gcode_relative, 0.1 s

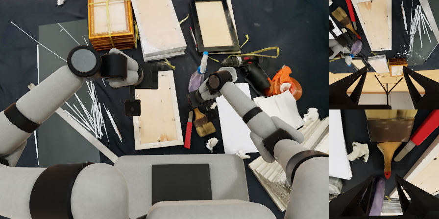R 446 -101 55, 13 3 -99, -37 93 -2, 53. L 399 144 349, 32 -1 -95, 1 100 -1, 89. Camera 91 78 942, 34 -3 -94, -2 -100 3

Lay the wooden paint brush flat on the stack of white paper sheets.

T1 G91 G1 X0.3 Y-0.6 Z-0.1 A0.0 B0.0 C0.0 S51.7
T2 G91 G1 X-0.3 Y0.6 Z-0.5
